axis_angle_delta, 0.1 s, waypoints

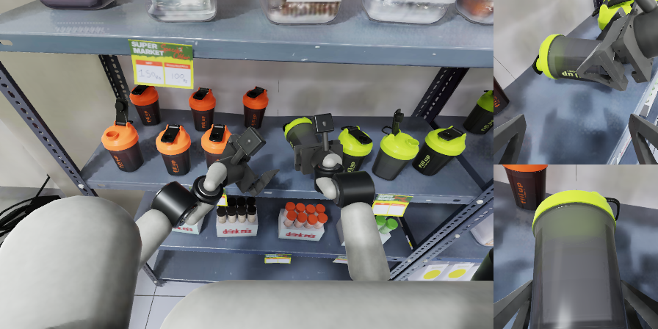R 561 -115 83, 90 12 -42, 16 -98 6, 71. L 486 16 119, 63 -73 -26, -77 -57 -27, 89. Base. Camera 63 62 532, 70 -1 -72, 0 -100 1

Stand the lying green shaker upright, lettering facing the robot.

right position: -0.3 0.0 0.7; rotation: 0.67 -0.35 0.65 3.6; gripper: 6.2
left position: 0.0 -0.4 0.1; rotation: -0.73 0.60 -0.34 4.2; gripper: 9.0
base: 0.0 0.0 0.0
